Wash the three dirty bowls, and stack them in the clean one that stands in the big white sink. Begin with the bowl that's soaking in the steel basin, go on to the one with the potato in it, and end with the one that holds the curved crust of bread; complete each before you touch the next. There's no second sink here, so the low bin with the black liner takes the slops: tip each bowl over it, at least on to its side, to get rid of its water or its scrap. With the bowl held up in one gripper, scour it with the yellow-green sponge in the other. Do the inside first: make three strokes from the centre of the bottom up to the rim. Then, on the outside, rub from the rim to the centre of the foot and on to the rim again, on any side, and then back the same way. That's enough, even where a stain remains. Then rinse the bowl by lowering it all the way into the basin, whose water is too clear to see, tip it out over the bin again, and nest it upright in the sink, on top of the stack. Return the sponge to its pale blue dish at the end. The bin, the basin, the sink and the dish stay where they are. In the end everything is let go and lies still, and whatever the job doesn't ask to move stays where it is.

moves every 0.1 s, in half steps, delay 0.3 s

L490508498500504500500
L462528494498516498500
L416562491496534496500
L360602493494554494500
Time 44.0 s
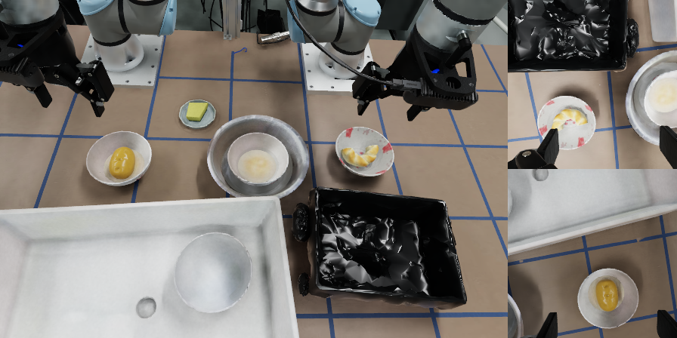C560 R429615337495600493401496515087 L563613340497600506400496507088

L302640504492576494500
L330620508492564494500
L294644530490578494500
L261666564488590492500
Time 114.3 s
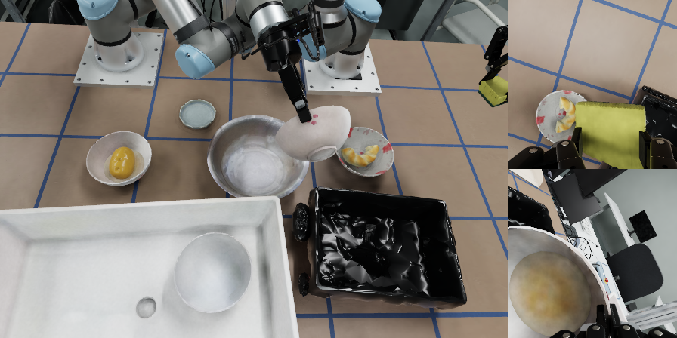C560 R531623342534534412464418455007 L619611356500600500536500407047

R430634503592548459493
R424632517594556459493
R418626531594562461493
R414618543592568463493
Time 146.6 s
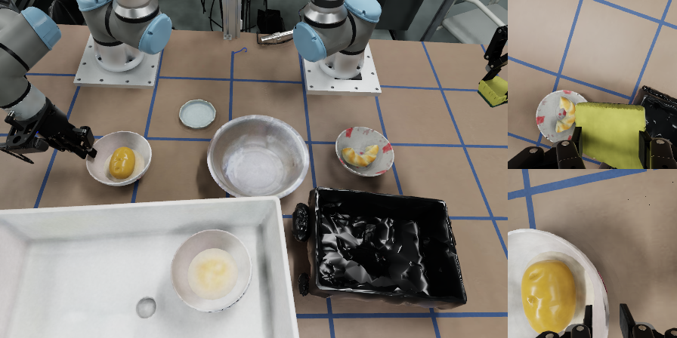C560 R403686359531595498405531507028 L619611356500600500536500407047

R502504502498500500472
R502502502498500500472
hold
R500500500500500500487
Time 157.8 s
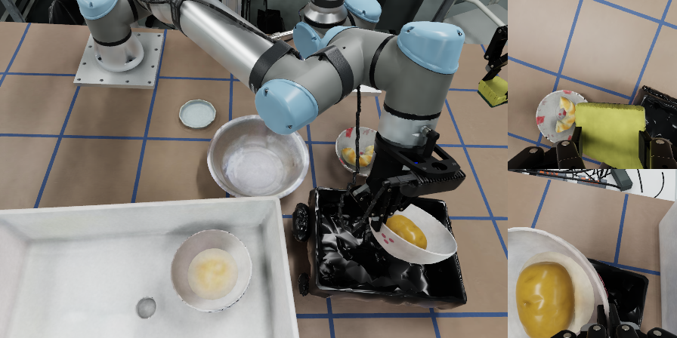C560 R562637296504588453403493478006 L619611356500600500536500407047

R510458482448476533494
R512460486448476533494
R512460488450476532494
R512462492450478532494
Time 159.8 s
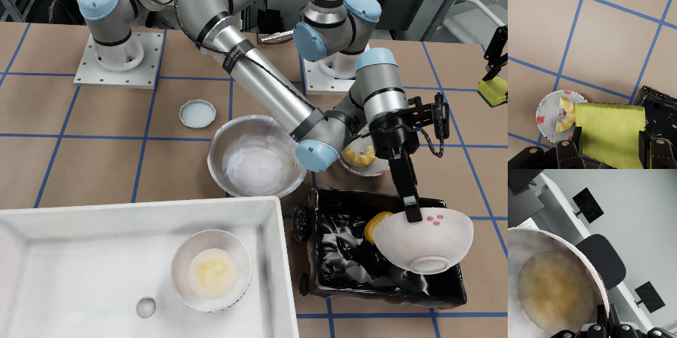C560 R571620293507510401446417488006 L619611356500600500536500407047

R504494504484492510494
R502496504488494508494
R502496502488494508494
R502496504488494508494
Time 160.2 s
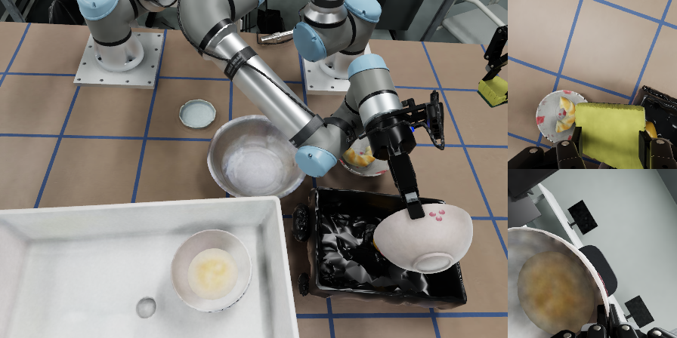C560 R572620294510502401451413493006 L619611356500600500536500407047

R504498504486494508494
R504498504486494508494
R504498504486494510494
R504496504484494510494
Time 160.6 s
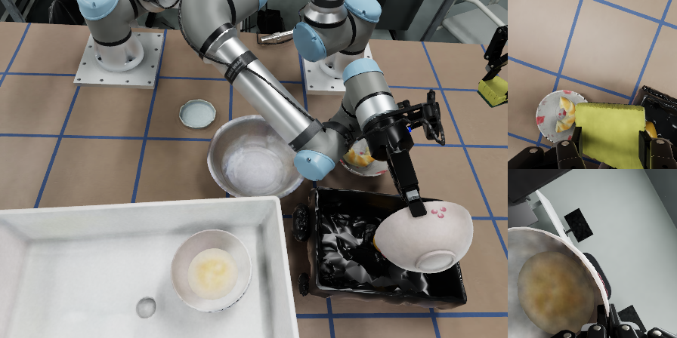C560 R573619295513498401454411496006 L619611356500600500536500407047

R502496504484494510494
R502496502488496506494
R500496502492496504494
hold
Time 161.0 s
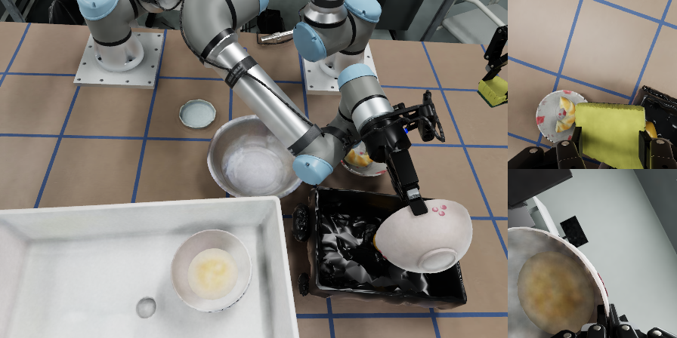C560 R573619296516492402457410500006 L619611356500600500536500407047

hold
hold
hold
hold
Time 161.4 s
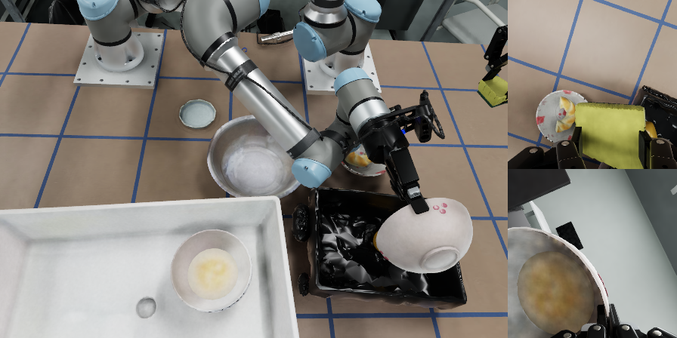C560 R574619296518489402459409503006 L619611356500600500536500407047

R498496498
R498496498
R500496500
hold
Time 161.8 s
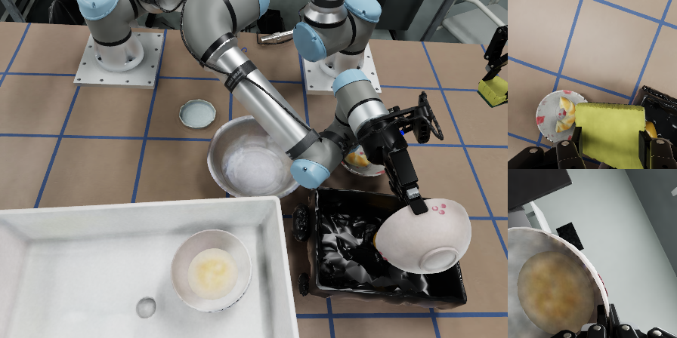C560 R573619296518489402460408503006 L619611356500600500536500407047

hold
R500496498
R502494492504500500494
R506492482508496500494
R508490470514494502494
R510490460520490502494
R510494450528488502494
R507500444536486500494
R501506440544484500494
R493514440552486497494
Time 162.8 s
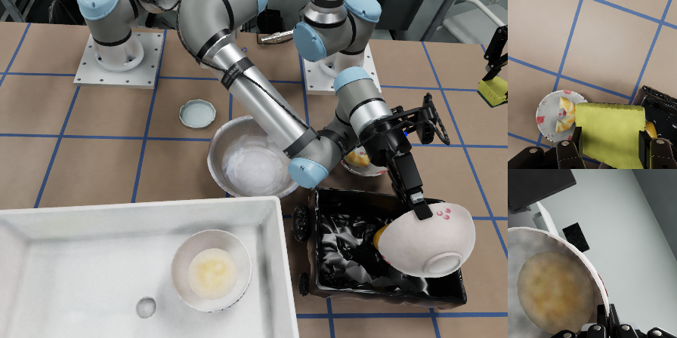C560 R574618293521494402460408498006 L619611356500600500536500407047

R483524444560486495494
R472534454568488493494
R456544466576492491494
R440552485582496489494
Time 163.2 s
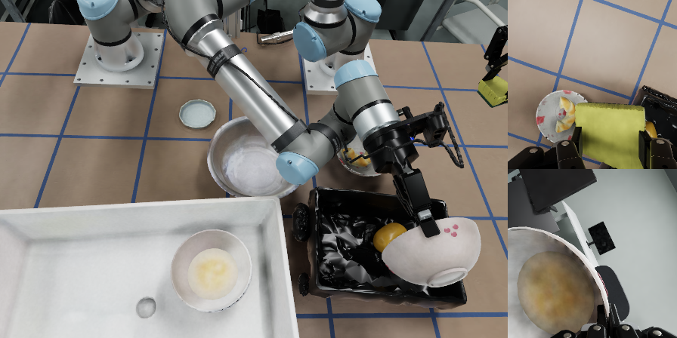C560 R575618286527510404461410479006 L619611356500600500536500407047

R424560505590502487494
R408566527594508485494
R394568551598516485494
R381566575602522485494
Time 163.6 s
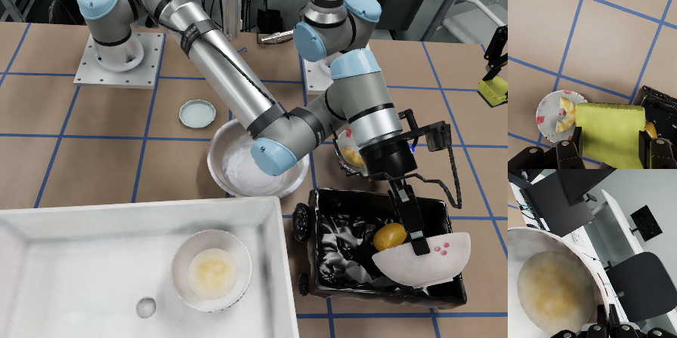C560 R570623281532537413460422452006 L619611356500600500536500407047

R371562599602528485494
R365554623604534485494
R363546641602540485494
R364536657600544487494
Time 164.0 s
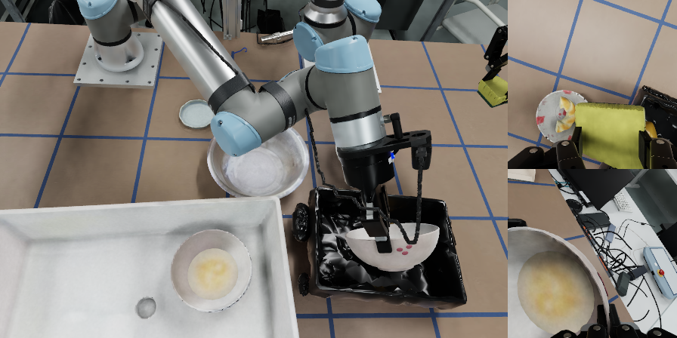C560 R559631285531567432453449428006 L619611356500600500536500407047

R368524667596548489494
R376514671592548491494
R384504671586548493494
R396496665580548495494
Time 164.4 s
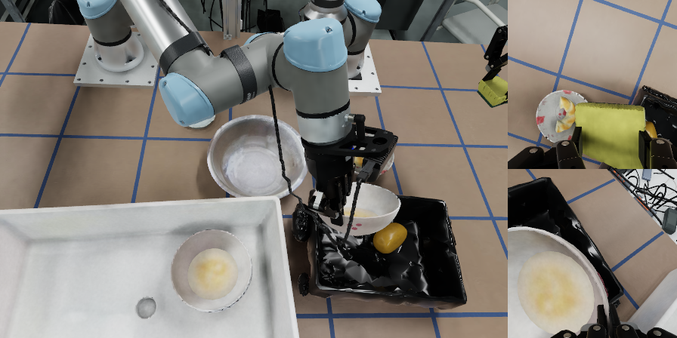C560 R543637301528588461439485422006 L619611356500600500536500407047

R408488655572544497494
R421484639564540497494
R435482621554536499494
R449484597542528500494
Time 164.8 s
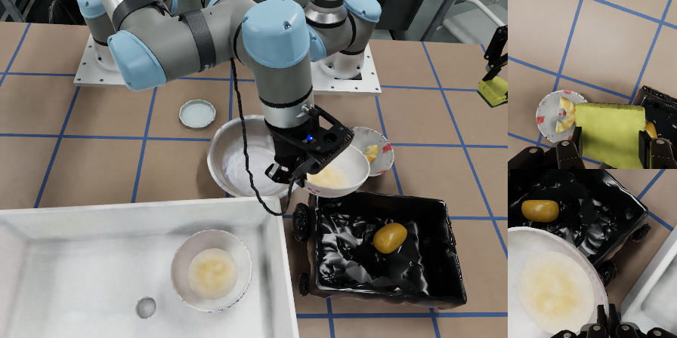C560 R528638321527596490425514435006 L619611356500600500536500407047

R465488570532522500494
R476492546520514500494
R486496526512508500494
R492498514506504502494
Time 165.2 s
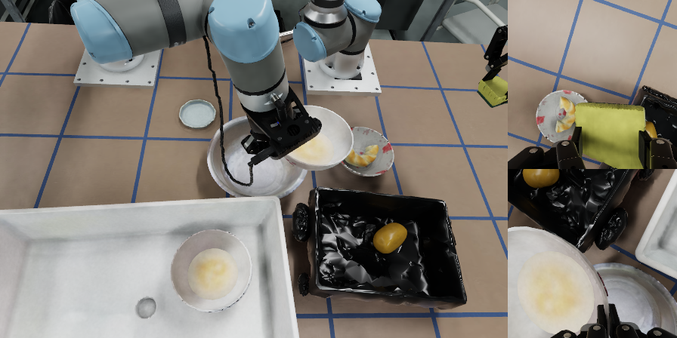C560 R520636336527596508417528452006 L619611356500600500536500407047

R496500508
R498500504
hold
hold
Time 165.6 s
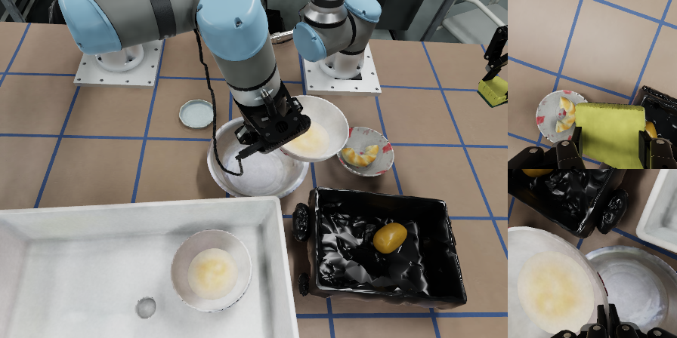C560 R518635340528595513415531458006 L619611356500600500536500407047

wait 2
L490502494498498502490
L460508480496496504490
L416518463492490510490
L359528445488486516490
L305536436486480522490
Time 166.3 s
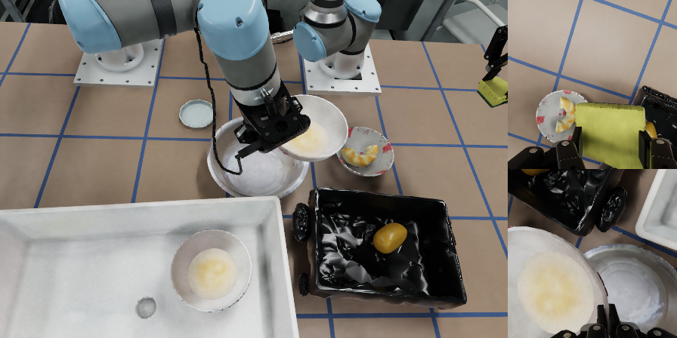C560 R518635340527595514414530458006 L619611356500600500536500407047

L255542436486476528490
L300534452490480524490
L274534464492478528490
L254534478494476532490
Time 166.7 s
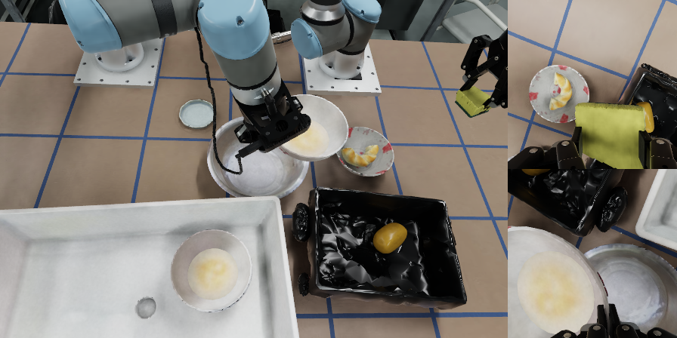C560 R518635340527595514414530458006 L604614350494600495541498409047

L228534495498474536490
L282526502500480530490
L282524516504480530490
L298520528506482530490
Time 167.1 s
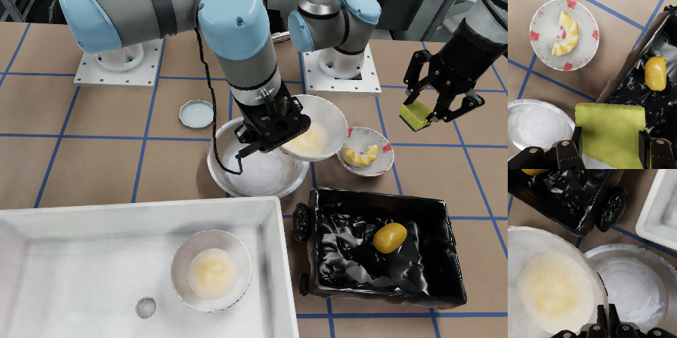C560 R518635340527595514414530458006 L577618345483598490550500413047

L314516534508484526490
L350514531506488522490
L398508525504492514490
L438504517502496510490
